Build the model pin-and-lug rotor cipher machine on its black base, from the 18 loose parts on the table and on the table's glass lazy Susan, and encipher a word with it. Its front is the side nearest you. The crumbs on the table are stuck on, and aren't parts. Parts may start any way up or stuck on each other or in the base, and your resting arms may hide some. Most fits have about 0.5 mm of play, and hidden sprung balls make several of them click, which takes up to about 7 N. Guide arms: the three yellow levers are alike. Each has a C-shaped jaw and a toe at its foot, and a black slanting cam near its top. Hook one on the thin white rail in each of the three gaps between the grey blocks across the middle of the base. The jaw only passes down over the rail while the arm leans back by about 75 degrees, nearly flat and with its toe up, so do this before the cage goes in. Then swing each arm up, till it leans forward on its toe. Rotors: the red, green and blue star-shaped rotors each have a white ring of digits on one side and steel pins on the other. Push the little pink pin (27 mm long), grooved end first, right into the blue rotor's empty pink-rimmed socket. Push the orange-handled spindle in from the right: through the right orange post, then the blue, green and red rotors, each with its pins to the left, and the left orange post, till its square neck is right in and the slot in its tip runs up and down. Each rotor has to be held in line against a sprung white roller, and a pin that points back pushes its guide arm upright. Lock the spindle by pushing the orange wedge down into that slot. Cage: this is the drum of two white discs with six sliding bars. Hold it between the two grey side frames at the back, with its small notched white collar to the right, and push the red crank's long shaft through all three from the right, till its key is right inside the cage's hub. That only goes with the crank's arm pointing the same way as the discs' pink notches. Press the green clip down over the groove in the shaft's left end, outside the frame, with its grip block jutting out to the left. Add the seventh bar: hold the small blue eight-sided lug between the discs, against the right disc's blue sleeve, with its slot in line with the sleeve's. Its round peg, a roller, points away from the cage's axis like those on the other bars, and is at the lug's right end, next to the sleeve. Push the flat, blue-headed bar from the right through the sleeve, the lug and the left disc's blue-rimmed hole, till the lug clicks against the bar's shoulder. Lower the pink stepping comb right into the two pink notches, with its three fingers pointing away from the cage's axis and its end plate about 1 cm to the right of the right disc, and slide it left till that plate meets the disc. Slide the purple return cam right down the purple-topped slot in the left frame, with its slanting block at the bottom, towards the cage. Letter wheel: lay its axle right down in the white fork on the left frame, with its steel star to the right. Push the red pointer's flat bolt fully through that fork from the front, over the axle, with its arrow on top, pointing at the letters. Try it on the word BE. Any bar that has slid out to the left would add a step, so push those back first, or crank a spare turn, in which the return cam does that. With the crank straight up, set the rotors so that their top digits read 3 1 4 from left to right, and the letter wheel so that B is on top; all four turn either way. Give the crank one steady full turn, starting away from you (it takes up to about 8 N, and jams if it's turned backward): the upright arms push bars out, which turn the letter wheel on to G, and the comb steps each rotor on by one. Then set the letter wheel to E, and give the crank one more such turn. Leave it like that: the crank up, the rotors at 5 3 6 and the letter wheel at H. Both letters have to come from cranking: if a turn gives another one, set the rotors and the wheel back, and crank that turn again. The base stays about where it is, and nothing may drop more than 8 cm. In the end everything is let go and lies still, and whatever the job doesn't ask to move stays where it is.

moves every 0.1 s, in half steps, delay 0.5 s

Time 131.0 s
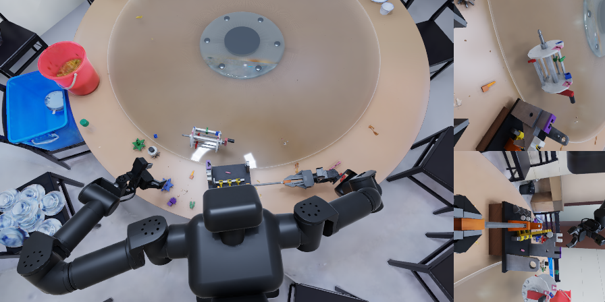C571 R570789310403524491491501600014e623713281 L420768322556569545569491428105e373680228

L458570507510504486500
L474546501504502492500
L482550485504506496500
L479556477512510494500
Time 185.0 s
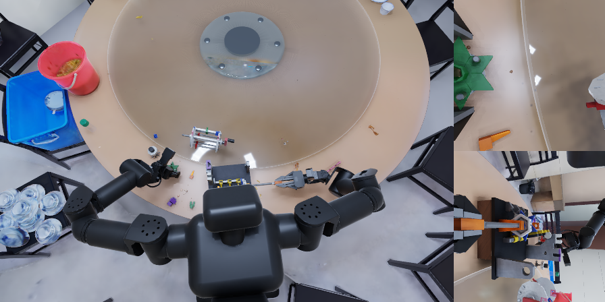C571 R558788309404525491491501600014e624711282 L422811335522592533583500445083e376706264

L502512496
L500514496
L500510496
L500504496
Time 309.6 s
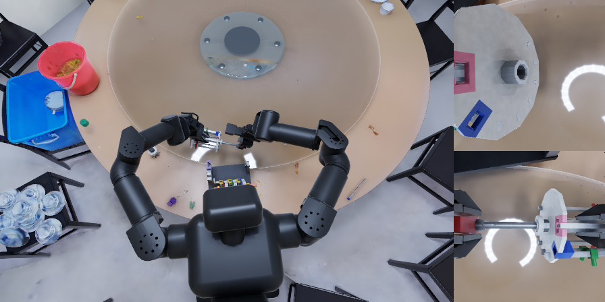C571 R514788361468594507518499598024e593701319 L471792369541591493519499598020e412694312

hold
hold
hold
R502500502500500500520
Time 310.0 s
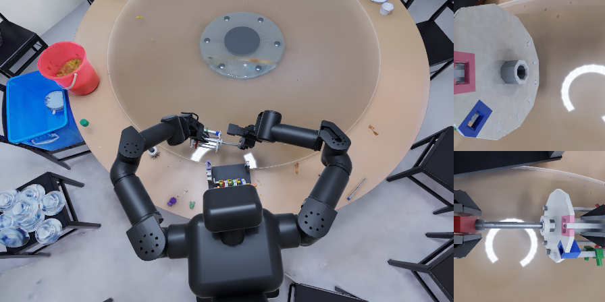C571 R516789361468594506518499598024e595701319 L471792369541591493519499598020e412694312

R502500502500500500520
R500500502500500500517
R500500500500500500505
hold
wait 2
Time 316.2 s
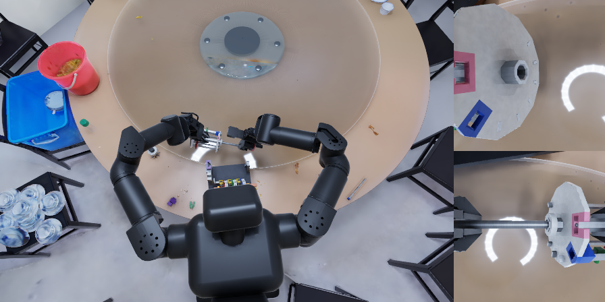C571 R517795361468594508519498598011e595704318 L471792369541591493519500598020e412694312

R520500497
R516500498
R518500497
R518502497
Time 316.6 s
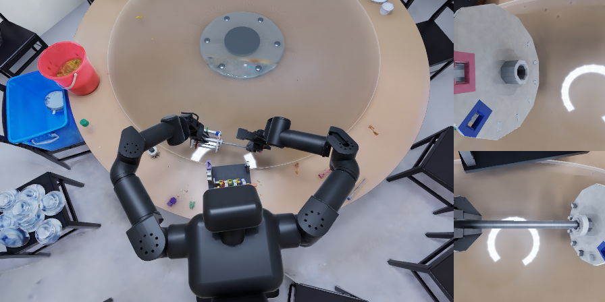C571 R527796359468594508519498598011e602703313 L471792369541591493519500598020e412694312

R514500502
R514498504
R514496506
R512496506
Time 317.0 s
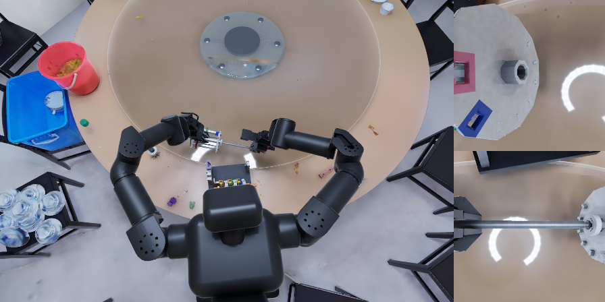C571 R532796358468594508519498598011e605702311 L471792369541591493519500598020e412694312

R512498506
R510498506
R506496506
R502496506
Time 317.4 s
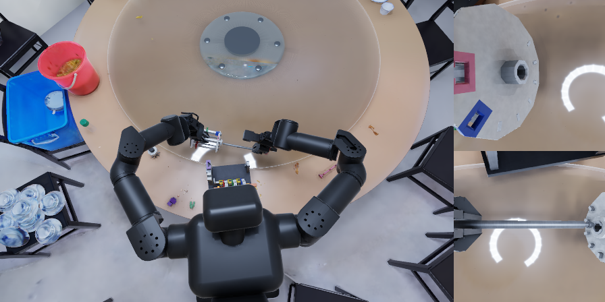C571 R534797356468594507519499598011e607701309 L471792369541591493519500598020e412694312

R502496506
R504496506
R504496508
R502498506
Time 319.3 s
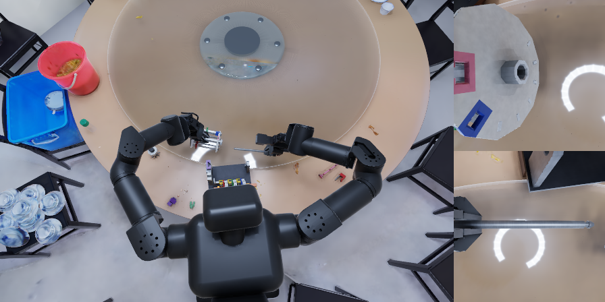C571 R551792351470595504509498600011e618695299 L471792369541591493519499598020e412694312

R524490483500496498490
R525488479500494498490
R525490479500494498490
R520490485
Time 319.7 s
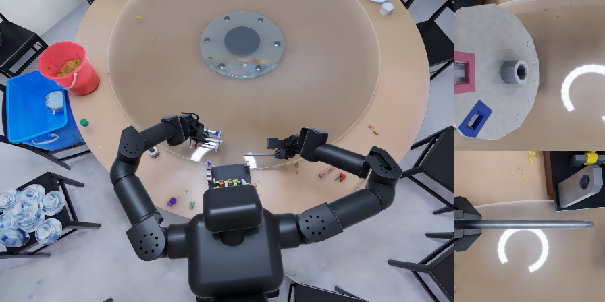C571 R563788344472596501501500600011e625692288 L471792369541591493519499598020e412694312

R516492488498496500490
R514494490
R508498494
R500498494500498498490
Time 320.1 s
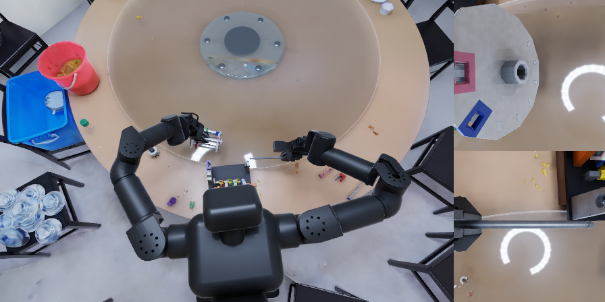C571 R570786341474596500497500600011e628691282 L471792369541591493519499598020e412694312

R494496490
R494496490500498500490
R496496490500498500490
R496496490498496500490
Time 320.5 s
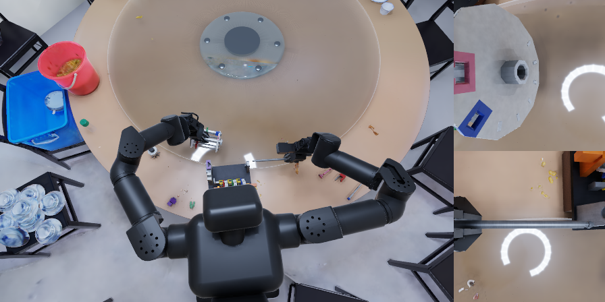C571 R573784339474597498495500600011e630691278 L471792369541591493519499598020e412694312

R496496490
R498498496
hold
hold
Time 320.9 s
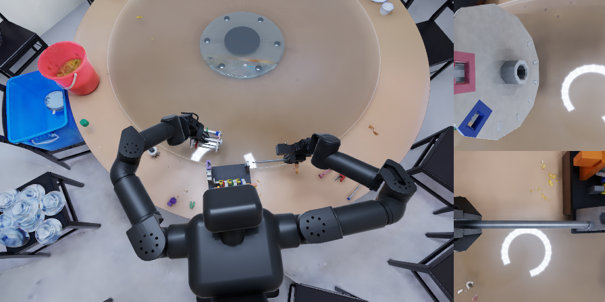C571 R572783337475597498493500600011e630690277 L471792369541591493519499598020e412694312

hold
L500482500
L502464500
L528442495500496496490
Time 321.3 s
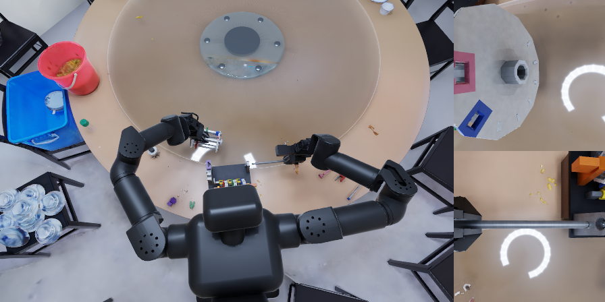C571 R571783336474597497491501600011e630690276 L471792369541591493519499598020e412694312

L552434490500492490490
L568440484500490486490
L567452482500488488490
L567460478498490488490
L567458474498492488490
L567458468498490490490
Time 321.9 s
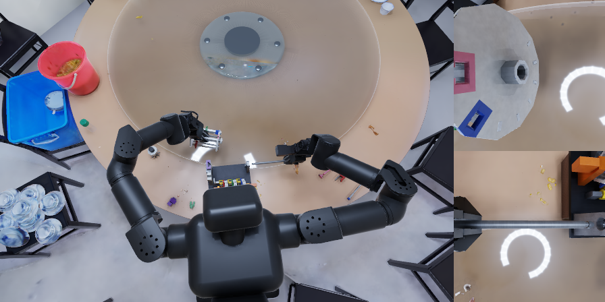C571 R571783336475597497492501600011e630690276 L472785368542591493515500599020e410690312

L565460468498490490490
L561458462498492492490
L557456456498492494490
L555456454498494494490
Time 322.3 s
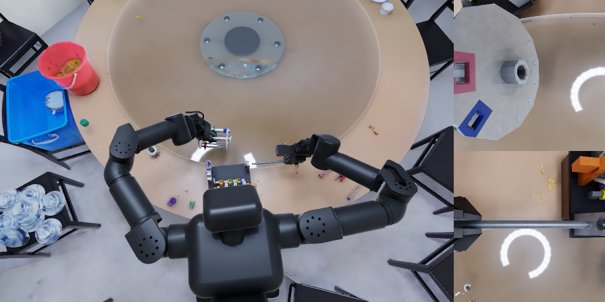C571 R571783336475597497492501600011e630690276 L484778364549587496505501600020e410687311

L545458451500496496490
L536458443500496498490
L532458443500496500490
L518466447504500502490
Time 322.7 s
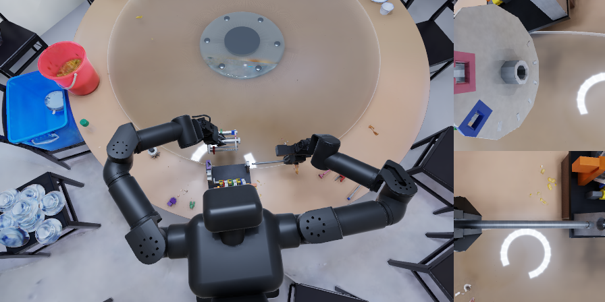C571 R571783336475597497492501600011e630690276 L495772357552585499496503600020e410684312

L509476454506502502490
L503484462
L505484470502502502490
L505486476
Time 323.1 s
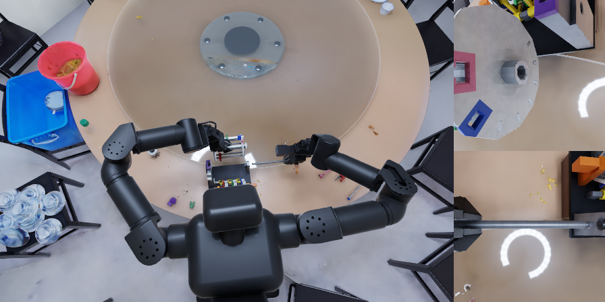C571 R571783336475597497492501600011e630690276 L502766347552585501490505599020e410681311

L507492482
L504498488502502500490
L502502490
L502504488
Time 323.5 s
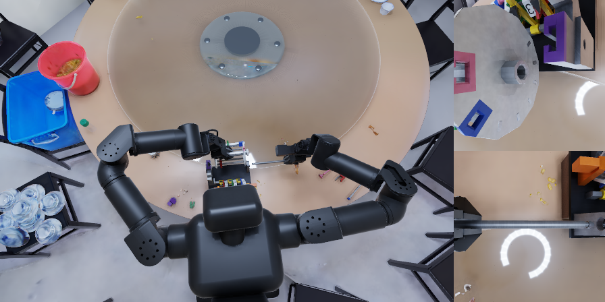C571 R571783336475597497492501600011e630690276 L503763338550587503490502599020e408679310

L502506488
L502504488502500500490
L504502490
L506498492
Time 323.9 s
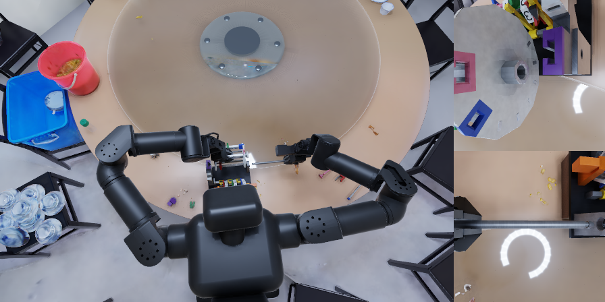C571 R571783336475597497492501600011e630690276 L502763335549587504490500600020e408678310

L506498496
L506496496
L506496496
L504496496
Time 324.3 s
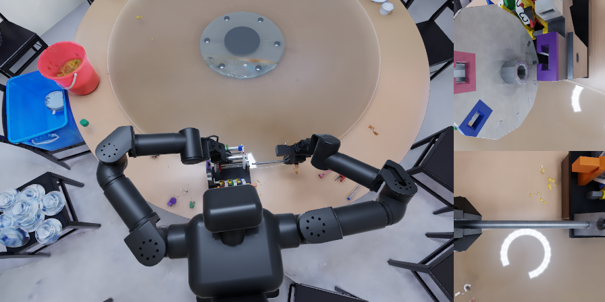C571 R571783336475597497492501600011e630690276 L502764334548588505490499599020e407679309

L504496496
L504496498
L504496500
L502496500
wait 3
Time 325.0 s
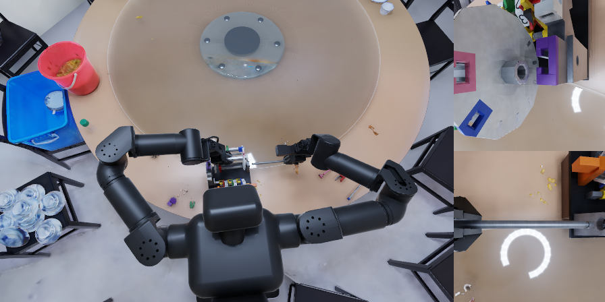C571 R571783336475597497492501600011e630690276 L502765333548588505490499600020e407679309

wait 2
L500512498
L500526496
L494536490498500502490
L490536488
L492534490
L494534490
L496536488
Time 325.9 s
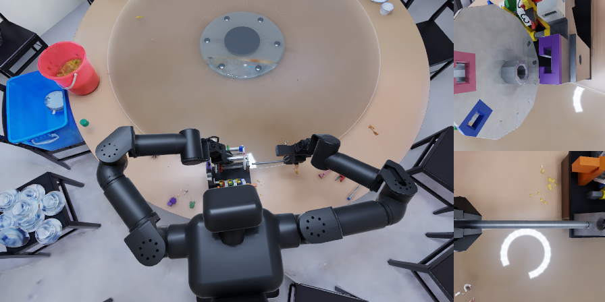C571 R571783336475597497492501600011e630690276 L503765333549587505491499600020e407679309

L498536488
L498534492
L498530494
L498524496
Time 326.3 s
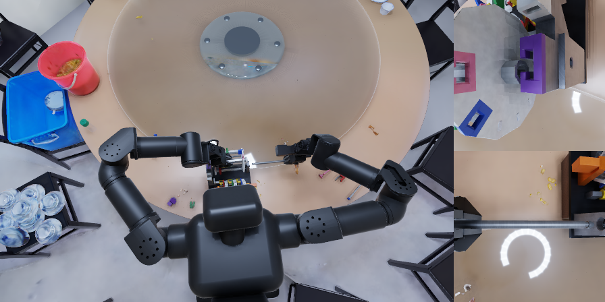C571 R571783336475597497492501600011e630690276 L502771332548587505491499600020e407683310

L498520496
L498518498
L498518498
L500516498
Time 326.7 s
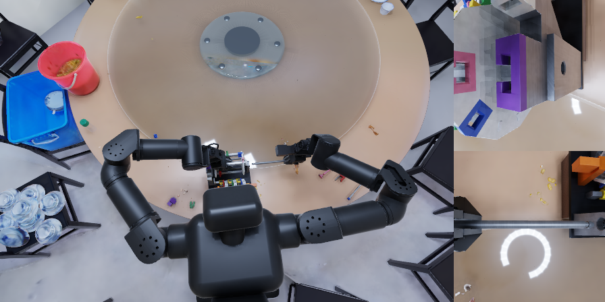C571 R571783336475597497492501600011e630690276 L502777330548587505491500600020e407686310

L498516496
L498516496
L498512498
L498508498
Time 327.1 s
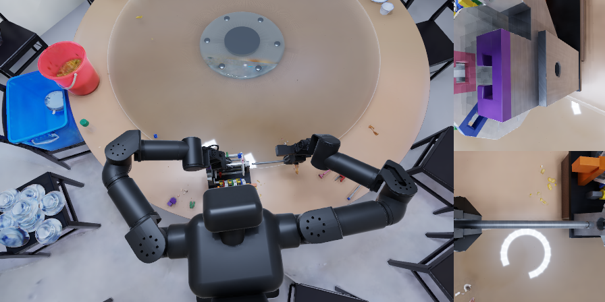C571 R571783336475597497492501600011e630690276 L502780330548587505491500600020e408688310

L498506498
L498506498
L498506498
L498506498
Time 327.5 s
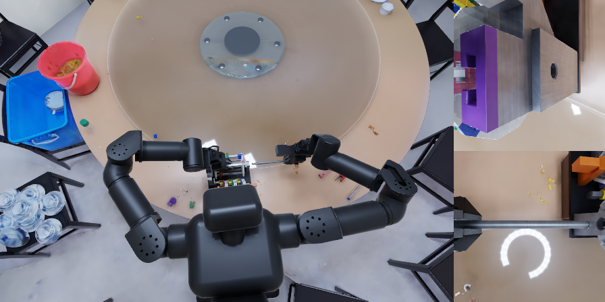C571 R571783336475597497492501600011e630690276 L502782330548587505491500600020e408689310

L500504498
hold
hold
hold
hold
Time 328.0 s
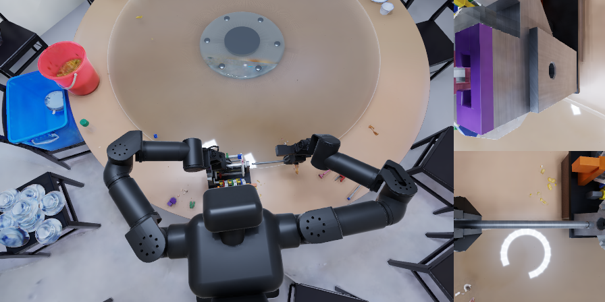C571 R571783336475597497492501600011e630690276 L501782330548588505491500600020e408689310

hold
L500502500
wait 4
R488498498
R478498497
R482498499
R484498498
R484498498
R486498498
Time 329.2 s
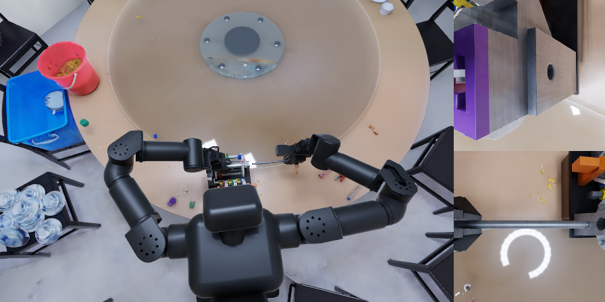C571 R571783336475597497492501600011e630690277 L502783329548588505491500600020e408690311

R490498500
R488498500
R490500500
R492500500
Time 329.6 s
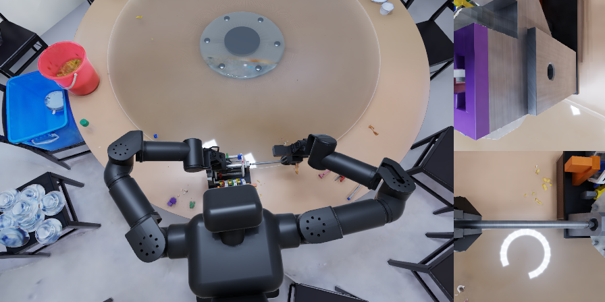C571 R568783335475597497492501600011e630690279 L502783329548588505491500600020e408690311

R492500498
R494500500
R492500500
R490500500
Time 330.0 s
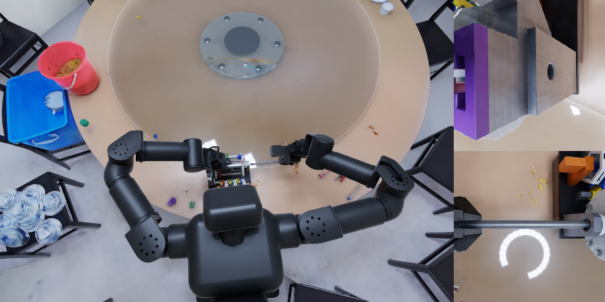C571 R565782335475597497492501600011e629690280 L502783329548588505491500600020e408690311

R494498500
R498498498
R498498498
hold
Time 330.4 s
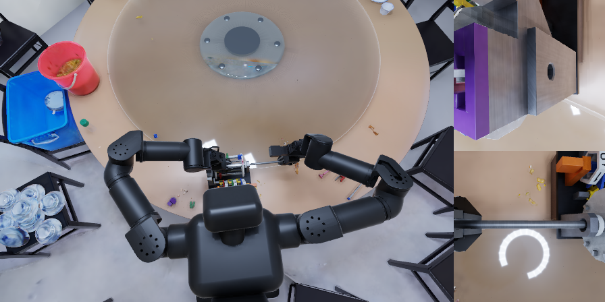C571 R564782335475597497492501600011e629690281 L502783329548588505491500600020e408690311

hold
R480500499
R462500497
R454498497
R456500497
R456500497
R456500495
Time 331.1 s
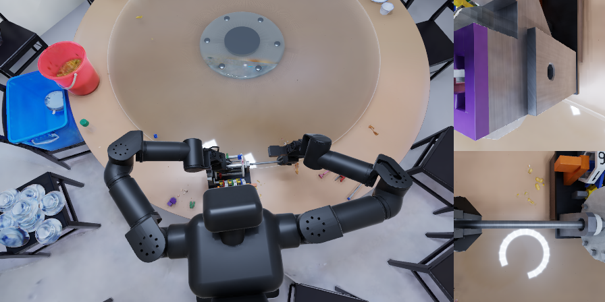C571 R563782335475597497492501600011e628691282 L502783329548588505491500600020e408690311

R456500495
R454500495
R454500495
R454498495
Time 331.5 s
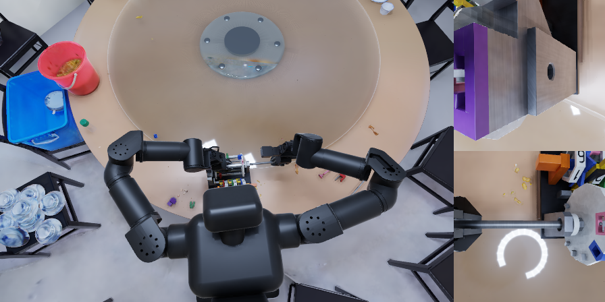C571 R554782334475597497492501600011e625691289 L502783329548588505491500600020e408690311

R472498497
R474498499
R472500497
R470500497
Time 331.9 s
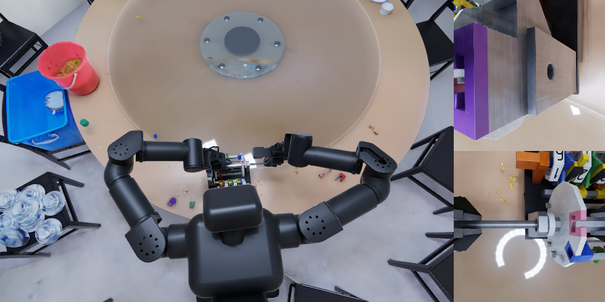C571 R545783333475597497492501600011e621692296 L501783329548588505491500600020e408690311

R484500498
R486500498
R486500498500500502490
R486500498
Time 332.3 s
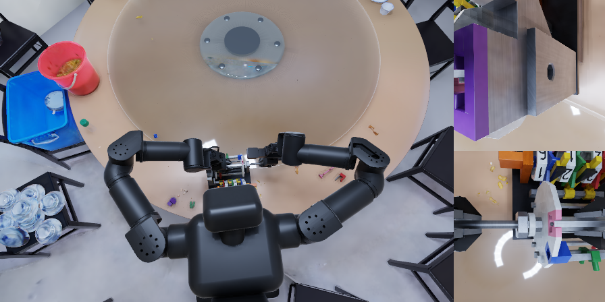C571 R539782333475597497492501600011e618693300 L502783329548588505491500600020e408690311

R488500498
R488500498
R488500498
R488500498
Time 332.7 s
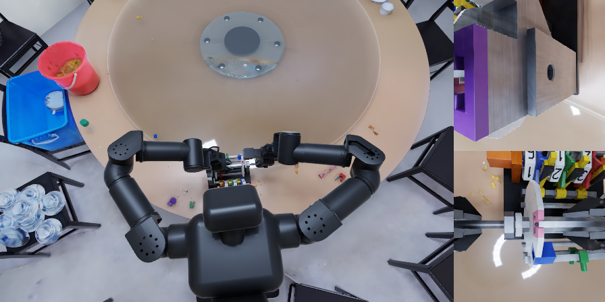C571 R535782333475597497492501600011e615694303 L502783329548588505491500600020e408690311

R490500498
R494500500
hold
hold
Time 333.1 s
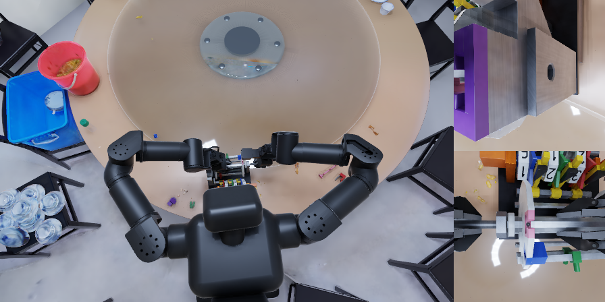C571 R533782332474597498492500600011e614694304 L502783329548588505491500600020e408690311

hold
R500500500500500500539
R500500500500500500539
R500502498500500500531
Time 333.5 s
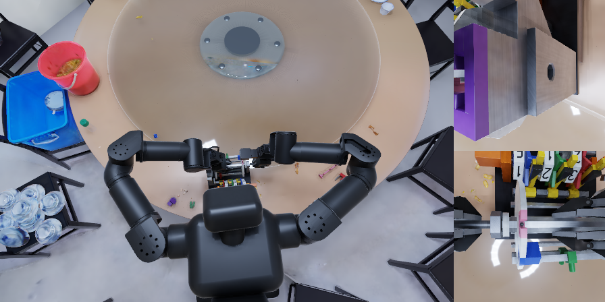C571 R532782332474597498491500600011e613695305 L502783329548588505491500600020e408690311

R500502498500500500512
hold
hold
hold
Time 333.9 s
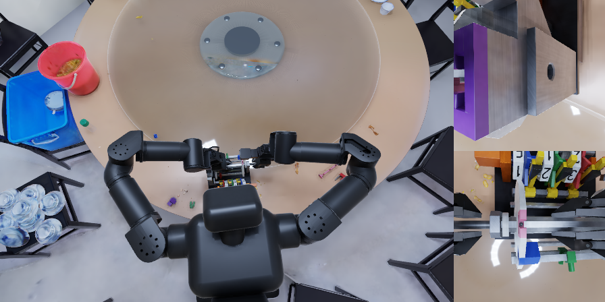C571 R532782332474596498491500600028e613695306 L502783329548588505491500600020e408690311

hold
hold
hold
R506480500
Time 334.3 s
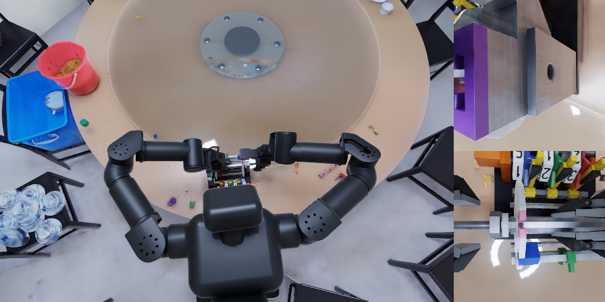C571 R532782332474596498491500600049e613694305 L502783329548588505491500600020e408690311

R512460502
R532438509
R550426510
R552452512
R540484511
R534498503500500502500
R526498503
R522500501
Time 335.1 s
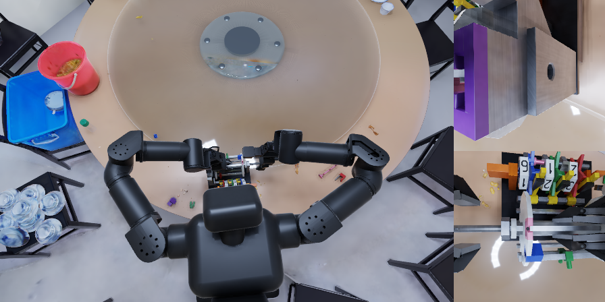C571 R536773332474596496491502600049e617691302 L502783329548588505491500600020e408690311

R518500501
R516498502
R512498502
R510500504
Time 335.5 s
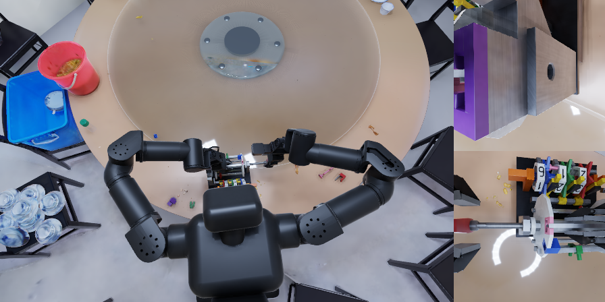C571 R544769333473596497491500600049e623688294 L502783329548588505491500600020e408690311

R512500502
R514498504
R510498504
R504500502
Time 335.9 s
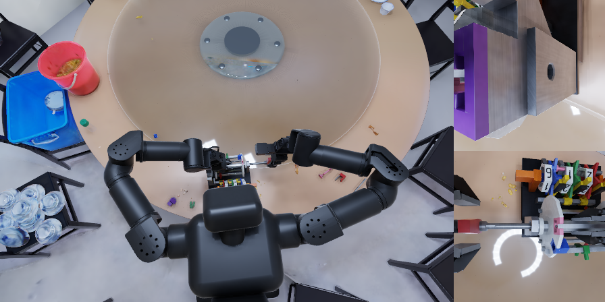C571 R547769333473596497491500600049e625688290 L502783329548588505491500600020e408690311

hold
hold
hold
R498512502
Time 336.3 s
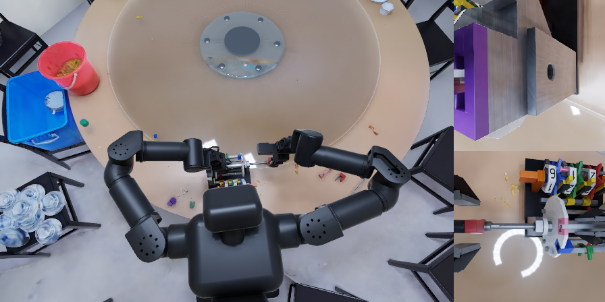C571 R549769334473596497491500600049e625688289 L502783329548588505491500600020e408690311

R496522502498500498500
R494524498
R494518498
R496514498
R498512500
R498512500
